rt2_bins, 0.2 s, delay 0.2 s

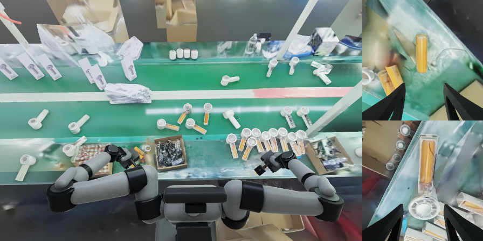R 246 -456 108, 9 -15 -98, 84 54 -1, 49. L 261 316 106, -1 0 -100, -69 73 1, 47. Camera -100 47 1196, 51 -1 -86, -1 -100 1

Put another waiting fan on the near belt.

0 127 129 111 128 129 128 110 128 128 128 128 128 128 122
